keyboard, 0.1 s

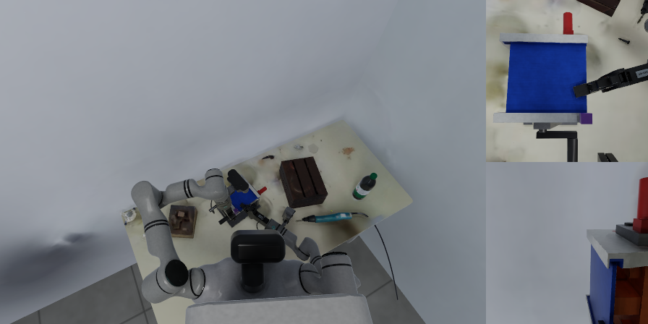R 18 1136 504, -81 -2 59, -1 100 2, 4. L -37 1066 436, 12 99 8, 61 -1 -79, 4. Camera 1287, 1 84 54, 100 -2 0

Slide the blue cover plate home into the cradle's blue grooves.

R> a1 w2 x4 L> x1
